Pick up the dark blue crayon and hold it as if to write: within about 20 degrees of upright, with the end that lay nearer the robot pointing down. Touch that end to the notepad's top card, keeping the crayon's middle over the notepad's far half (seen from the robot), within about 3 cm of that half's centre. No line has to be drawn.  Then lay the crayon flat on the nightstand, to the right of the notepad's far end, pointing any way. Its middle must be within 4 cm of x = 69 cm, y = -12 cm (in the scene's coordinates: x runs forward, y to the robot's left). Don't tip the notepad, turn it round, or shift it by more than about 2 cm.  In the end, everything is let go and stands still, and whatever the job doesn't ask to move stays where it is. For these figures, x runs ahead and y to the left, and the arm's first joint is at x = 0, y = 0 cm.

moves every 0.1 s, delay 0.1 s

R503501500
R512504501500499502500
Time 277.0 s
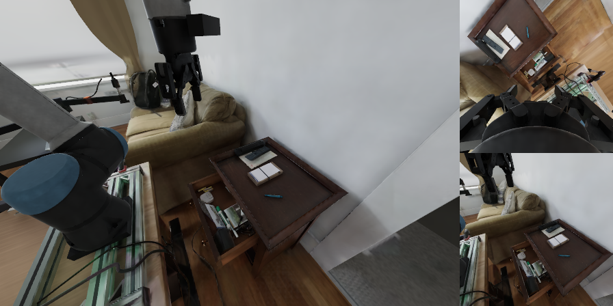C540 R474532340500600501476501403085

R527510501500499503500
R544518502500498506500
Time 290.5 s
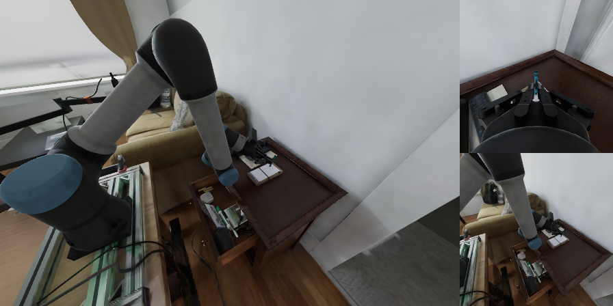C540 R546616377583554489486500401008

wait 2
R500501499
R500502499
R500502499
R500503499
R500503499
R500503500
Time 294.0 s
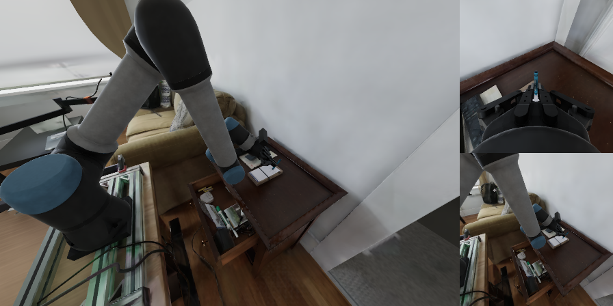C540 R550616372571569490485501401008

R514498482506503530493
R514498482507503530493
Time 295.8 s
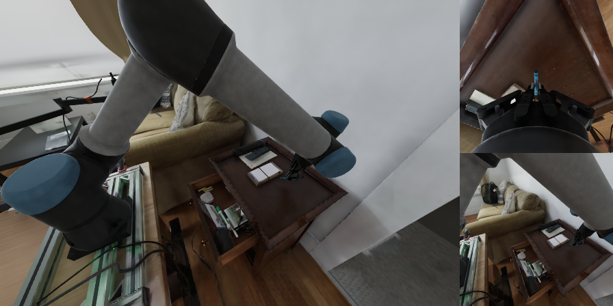C540 R563622356476597507475500403008

R506508494502501510493
R504506495502501507493
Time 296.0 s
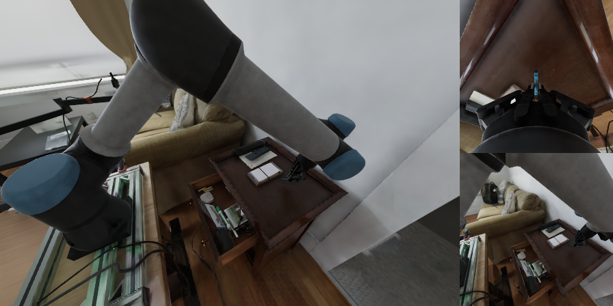C540 R563623355470595508474500403008

R504506496501501505493
R503506496501500504493
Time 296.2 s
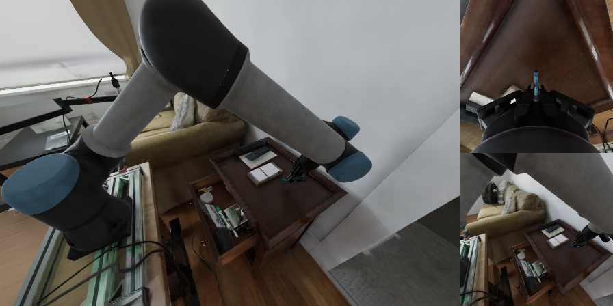C540 R564624355467594509474500403008

R503507496501500503493
R503507497
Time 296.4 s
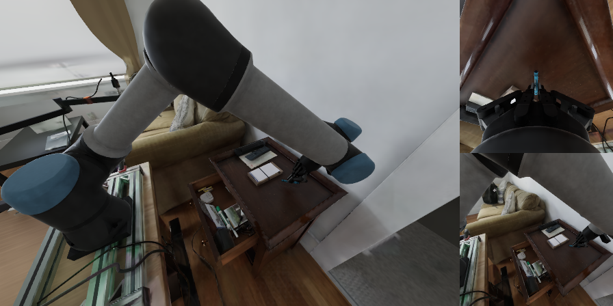C540 R564625354466594509474500403008

R503507497
R503506497501500502493
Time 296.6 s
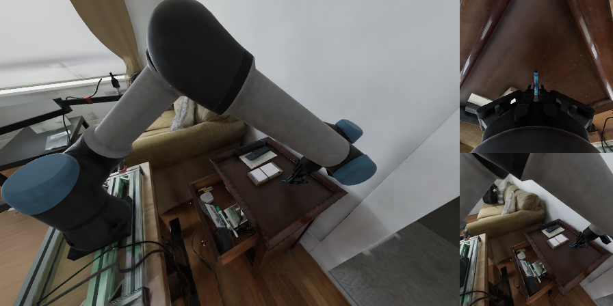C540 R564625354465593509474500403008

R502505497
R502504498
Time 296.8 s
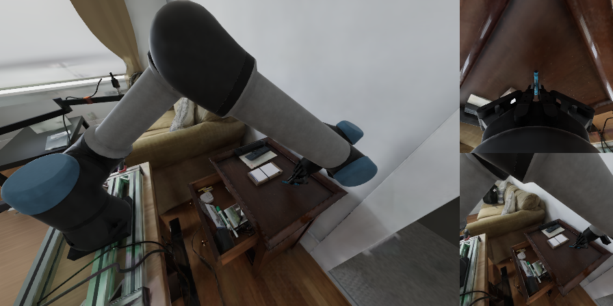C540 R565626354464593509474500403008

R502504498
R502504499
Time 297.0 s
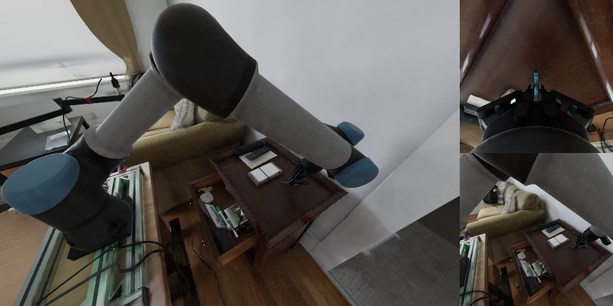C540 R565627353464593509474500403008

R502504499
R501504499
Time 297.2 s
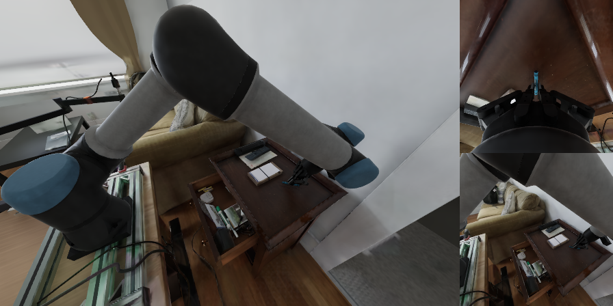C540 R565627353464593509474500403008

R501504499
R501504498
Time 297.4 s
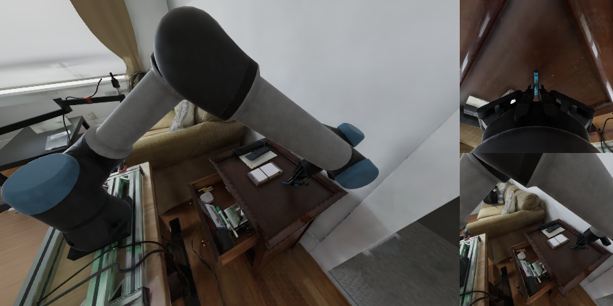C540 R565628353463593509474500403008

R502505498
R502505498
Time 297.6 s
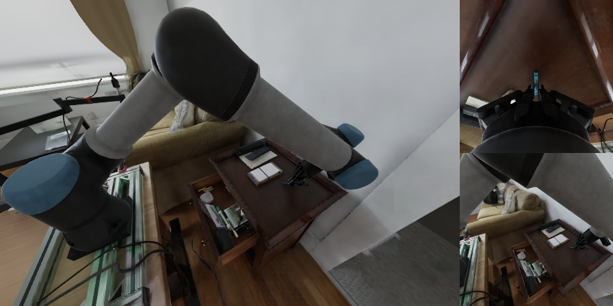C540 R565628353463593509474500403008

R502505499
R502505499
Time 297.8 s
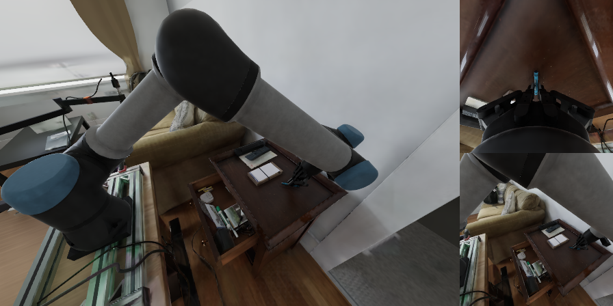C540 R565629353463593510474500403008

R502504499
R502503499
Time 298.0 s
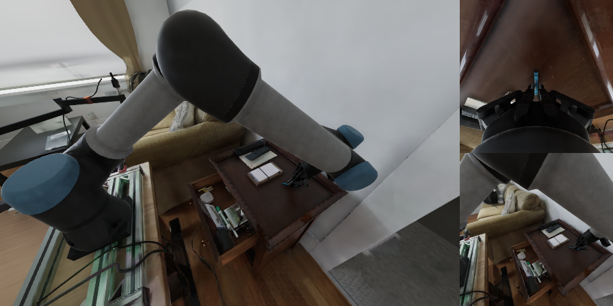C540 R565629353463593510474500403008

R502502499
R502501499
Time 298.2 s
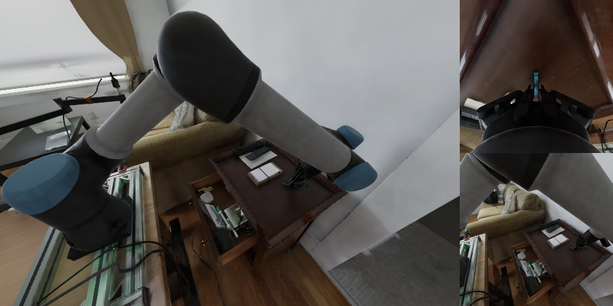C540 R565629353463593510474500403008

hold
hold
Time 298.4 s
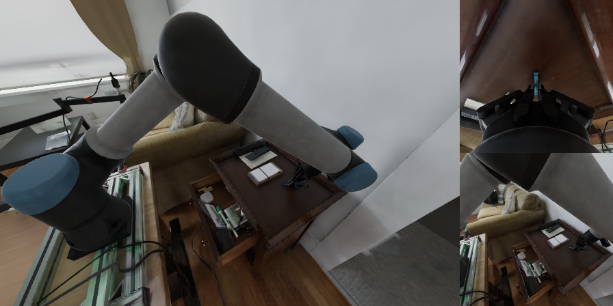C540 R565630353463593510474500403008

hold
hold
R499499500500500500522
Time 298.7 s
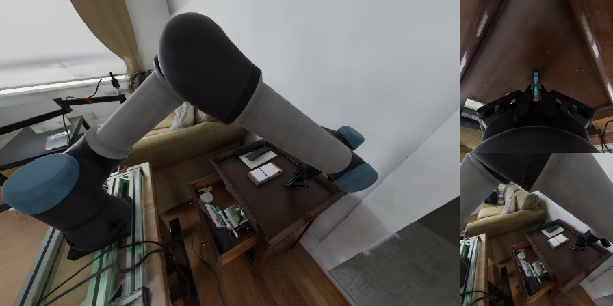C540 R566630353464593510474500403008

R499499500500500500522
R499499500500500500535
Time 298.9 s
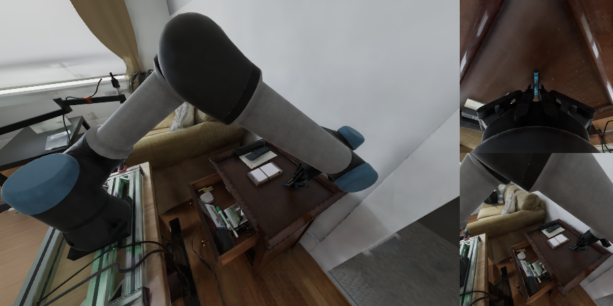C540 R566630353464593510474500403008

R499499500500500500535
R499494500500500500540
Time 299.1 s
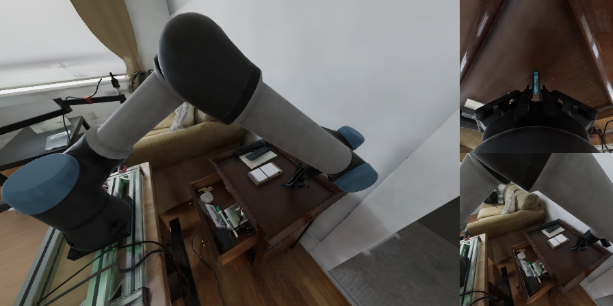C540 R566630353464593510474500403021

R499490500500500500526
R499475500500500500534
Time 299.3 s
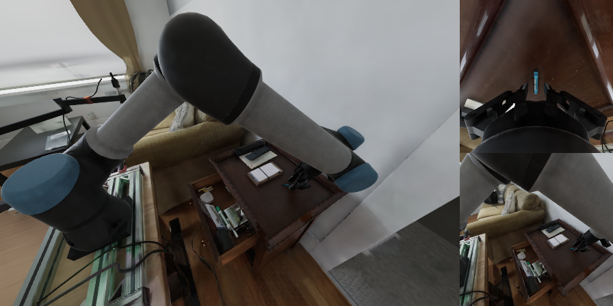C540 R566629353464593510474500403043

R500461500500500500530
R500445500500500500536
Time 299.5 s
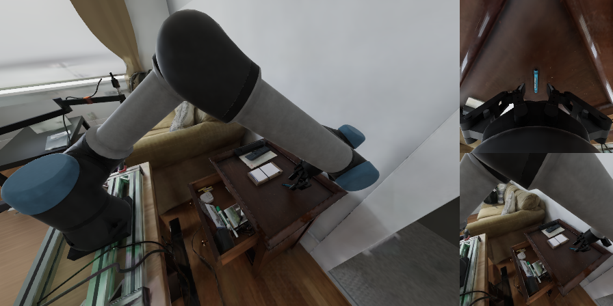C540 R566628353464593510474500403052

R500432500500500500531
R501433500500500500521
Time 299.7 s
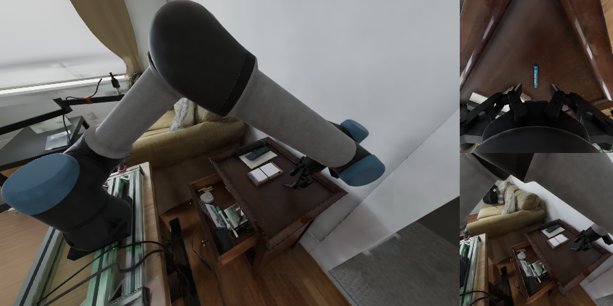C540 R565620353463592510474500403072

R501437500500500500513
R501454500500500499505
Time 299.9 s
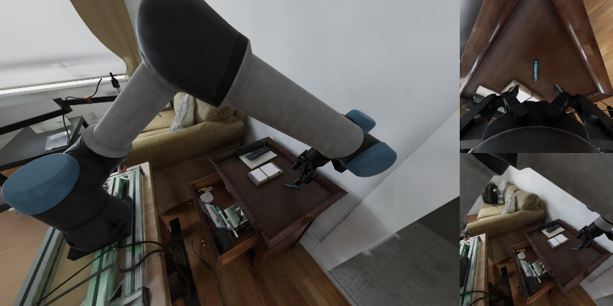C540 R565614353463592510474500403083

R501469500
R501481500
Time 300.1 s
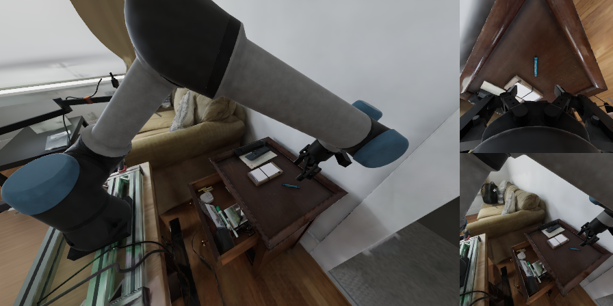C540 R565608353463592510474500403085

R502489500
R502493500
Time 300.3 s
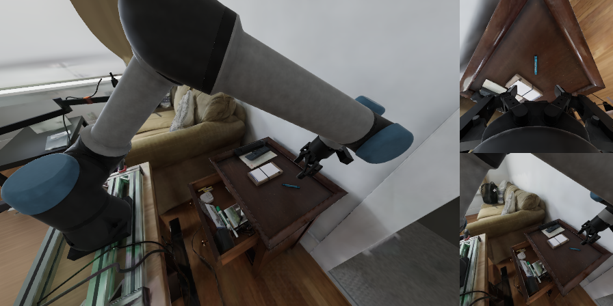C540 R565606353463593510474500403085

R501496500
R501497500
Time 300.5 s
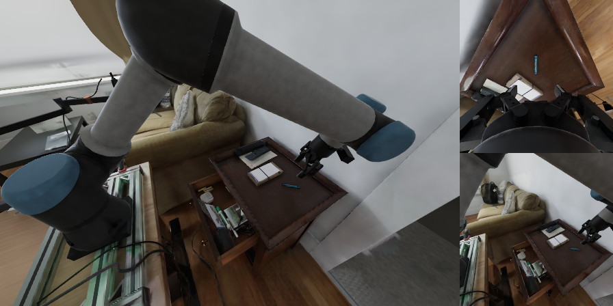C540 R565605353464593510474500403085

hold
hold
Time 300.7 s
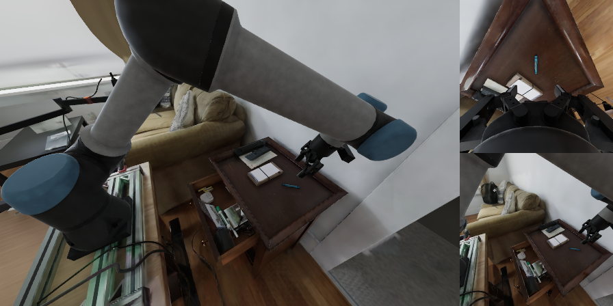C540 R565604353464593510474500403085

hold
hold
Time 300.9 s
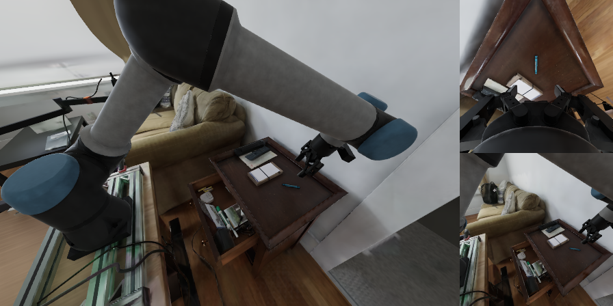C540 R566604353464593510474500403085

hold
hold
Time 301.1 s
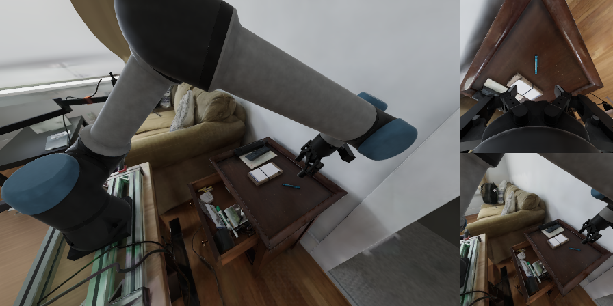C540 R566604353464593510474500403085

hold
hold
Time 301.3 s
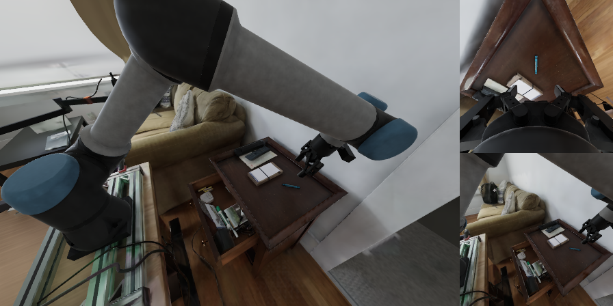C540 R566604353464593510474500403085

hold
hold
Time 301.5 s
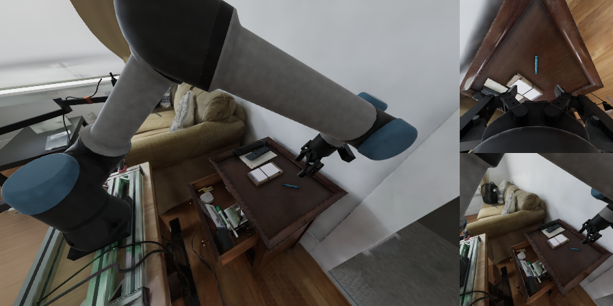C540 R566604353464593510474500403085

hold
hold
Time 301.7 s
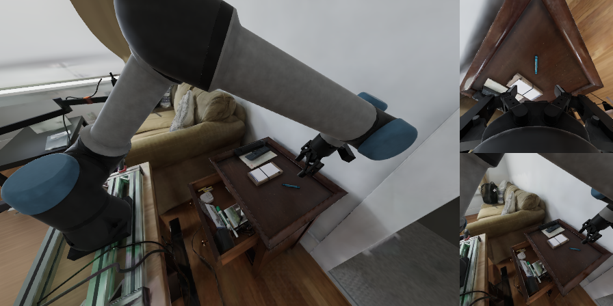C540 R566604353464593510474500403085

hold
hold
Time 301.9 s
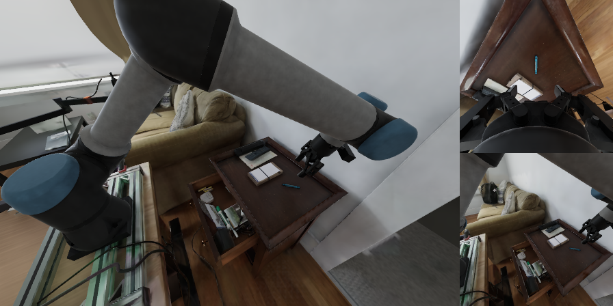C540 R566604353464593510474500403085

hold
hold
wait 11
done
